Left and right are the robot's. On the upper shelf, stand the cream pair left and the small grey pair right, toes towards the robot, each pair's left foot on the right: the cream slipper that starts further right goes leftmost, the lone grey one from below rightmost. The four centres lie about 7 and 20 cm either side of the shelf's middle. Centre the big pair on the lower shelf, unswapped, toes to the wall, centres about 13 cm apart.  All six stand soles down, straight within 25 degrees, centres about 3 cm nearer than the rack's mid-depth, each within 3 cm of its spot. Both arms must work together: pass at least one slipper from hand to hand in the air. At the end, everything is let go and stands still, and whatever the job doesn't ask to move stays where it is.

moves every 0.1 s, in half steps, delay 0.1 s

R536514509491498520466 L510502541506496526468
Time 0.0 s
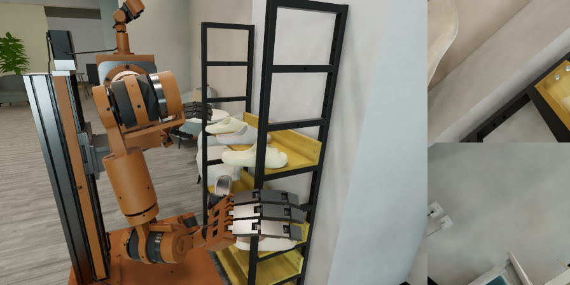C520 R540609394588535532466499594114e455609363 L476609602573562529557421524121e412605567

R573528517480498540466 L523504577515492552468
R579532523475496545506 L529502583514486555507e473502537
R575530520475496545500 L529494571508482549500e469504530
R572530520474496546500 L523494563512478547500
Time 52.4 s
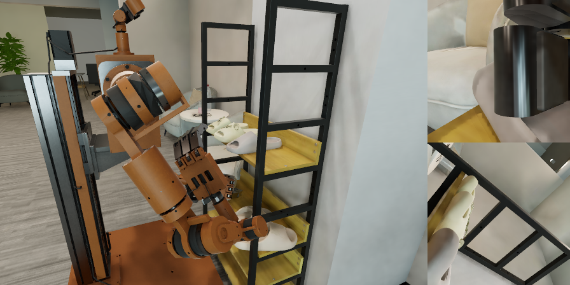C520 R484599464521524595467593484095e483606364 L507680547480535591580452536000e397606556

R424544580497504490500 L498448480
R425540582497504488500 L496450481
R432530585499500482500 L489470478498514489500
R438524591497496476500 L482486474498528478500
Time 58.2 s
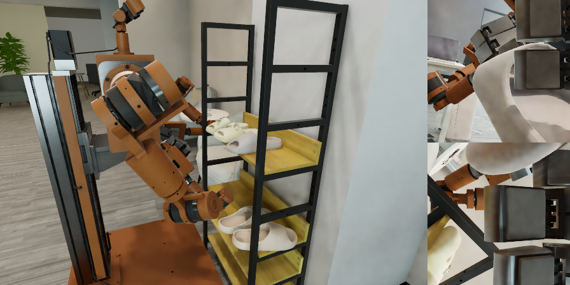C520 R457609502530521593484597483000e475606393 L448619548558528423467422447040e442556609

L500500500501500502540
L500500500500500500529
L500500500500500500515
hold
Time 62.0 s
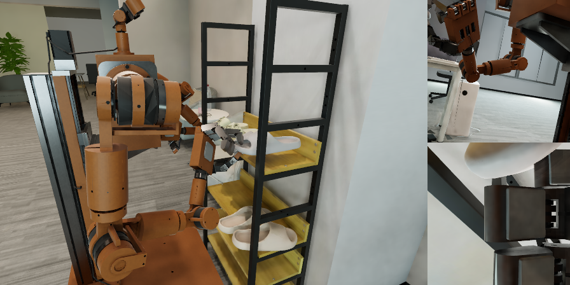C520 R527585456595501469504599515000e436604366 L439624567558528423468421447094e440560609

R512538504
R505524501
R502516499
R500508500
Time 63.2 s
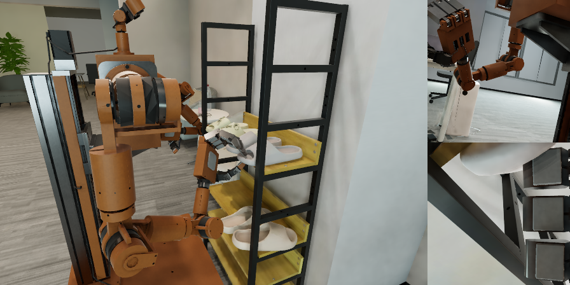C520 R529593457595501469504599515032e440606369 L439624567558528423468421447094e440560609

hold
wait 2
R497502499500500500518
R493504497500500500518
R483504494500500500521
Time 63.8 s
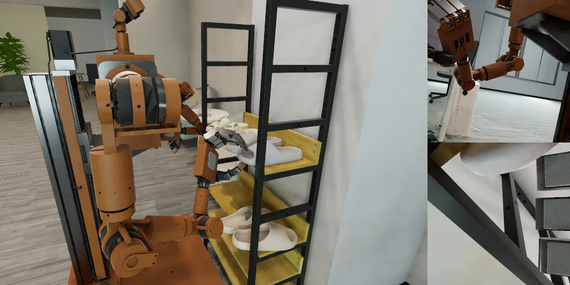C520 R529592457595501469504599516050e439606369 L439624567558528423468421447094e440560609

R474506492500500500516
R462506490500500500519
R449506489500500500514
R440504485500500500509
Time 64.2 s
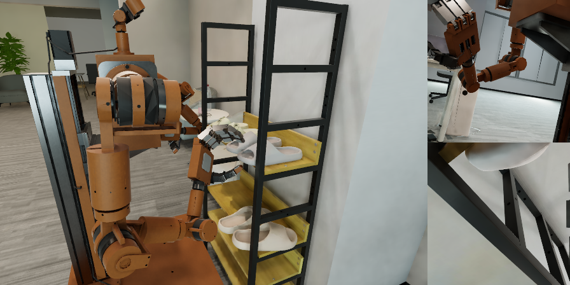C520 R523594455595501469504599516080e436604367 L439624567558528423468421447094e440560609

R436504482
R442544500484486507520
R449584516467472515520
R467602522463472515505
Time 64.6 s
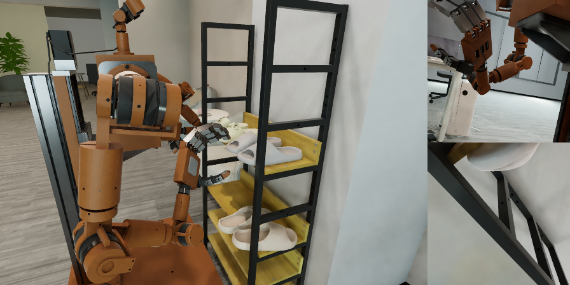C520 R510600454597502476500600508103e430602361 L439624567558528423468421447094e440560609

R480608526460474515500
R493610527461478516500
R500610528461480516500e527504475
R502608527461480516500
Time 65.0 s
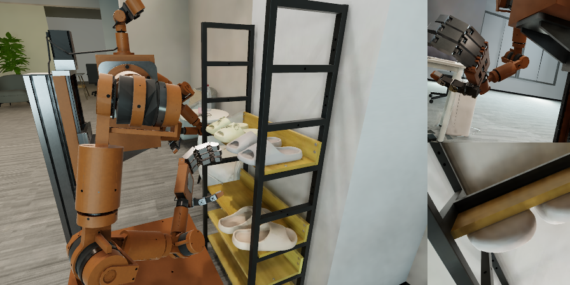C520 R506623460599511493487597478105e434601350 L439624567558528423468421447094e440560609

R501608525459480517500
R499610522459480517500
R498610515460482515500
R494608513460484515500
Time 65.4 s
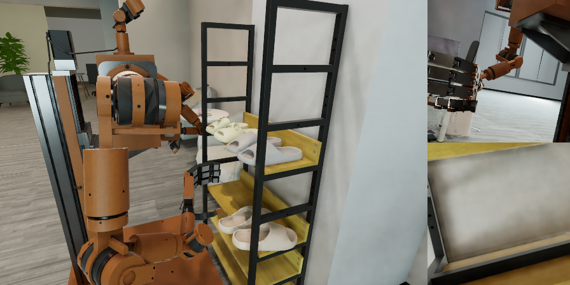C520 R506650466596527503479581445105e444603346 L439624567558528423468421447094e440560609

R493608511458486516500
R490610506457486514500
R488608503457486514500
R496560500476494507500
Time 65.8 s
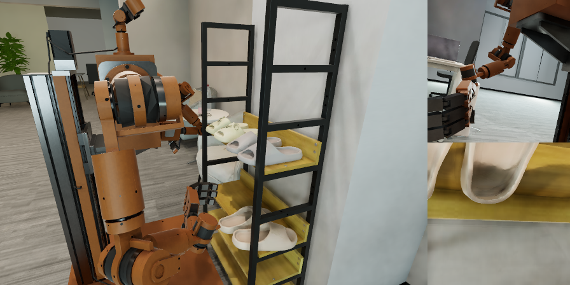C520 R502674468591541502476557421105e453604346 L439624567558528423468421447094e440560609

R500512500
hold
hold
hold
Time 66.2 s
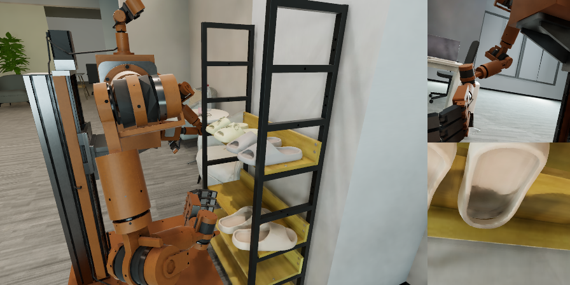C520 R503676467591540501477554419105e456605348 L439624567558528423468421447094e440560609

hold
R528510511
R554520524
R566522528
R566522528
R539510519500498500466
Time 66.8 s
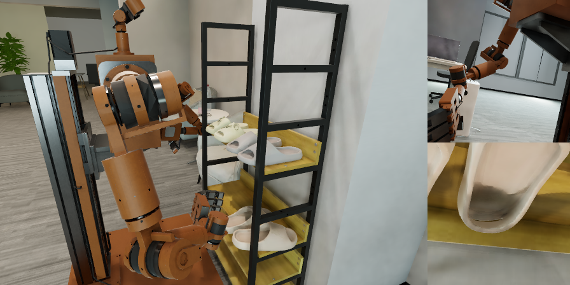C520 R515681472591541501477554419105e463607354 L439624567558528423468421447094e440560609

R511500507502498499466
hold
hold
hold
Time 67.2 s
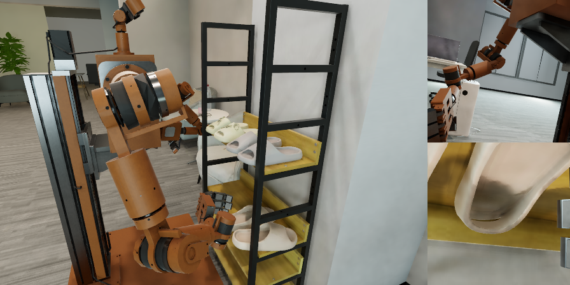C520 R517680473592540503478555419071e466608357 L439624567558528423468421447094e440560609

hold
hold
R500500500500500500480
R500500500500500500480
hold
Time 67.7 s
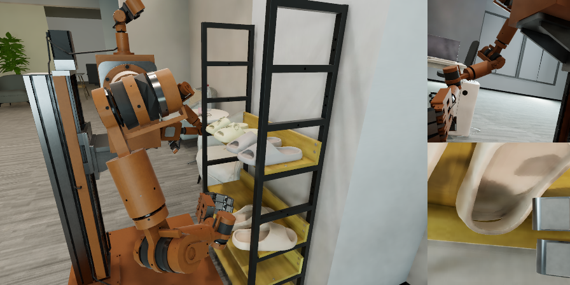C520 R517680473592540502478555419052e466608357 L439624567558528423468421447095e440560609

hold
hold
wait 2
R494500517
R488498535500502500500
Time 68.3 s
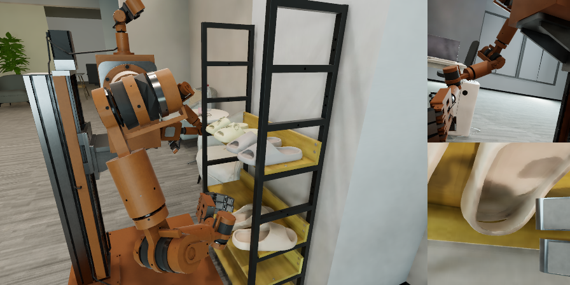C520 R517680474592540502478555420051e466608358 L439624567558528423468421447095e440560609

R482498552
R481498562500504500500
R478496573
R478498576500504500500
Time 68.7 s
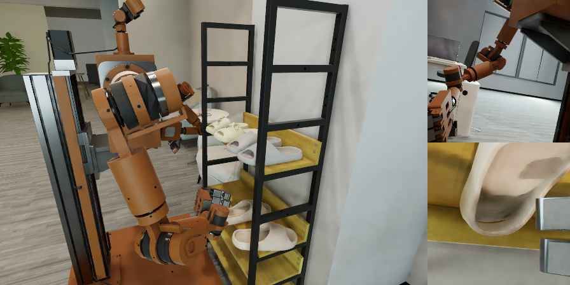C520 R513680485591541500476555420051e464609366 L439624567558528423468421447095e440560609

R478498581
R477496583500504500500
R482496578
R481496574500504500500
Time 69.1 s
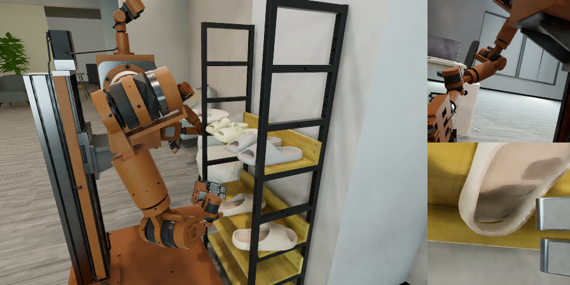C520 R508680501591541498474555421051e463609380 L439624567558528423468421447095e440560609

R486496559
R487496549
R495498526
R498498508
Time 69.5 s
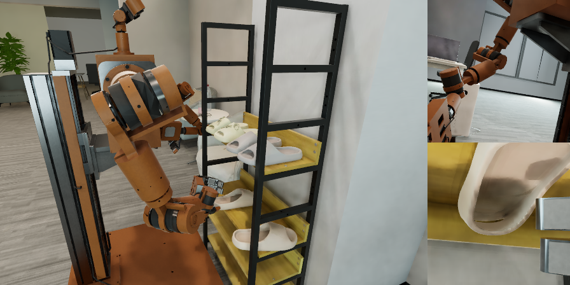C520 R506680513591541496472554421051e462607390 L439624567558528423468421447095e440560609

hold
hold
R500500500500502500536
R500500500500502500536
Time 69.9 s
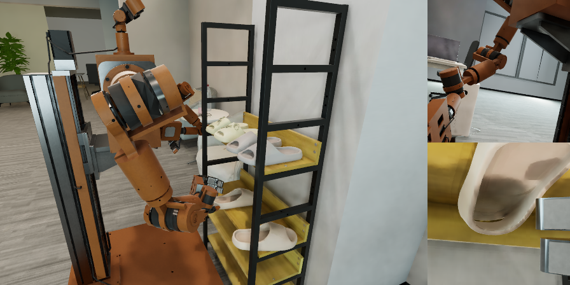C520 R506680513591541496472555421063e462607391 L439624567558528423468421447095e440560609

R500500500500500500511
hold
hold
hold
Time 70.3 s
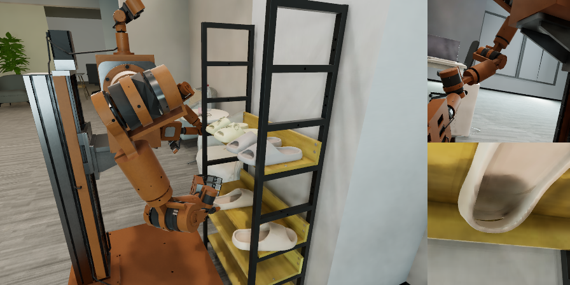C520 R506679513591540496472555421086e461607391 L439624567558528423468421447095e440560609

hold
R489498497
R477496493
R457490486
R442484481
R430476476
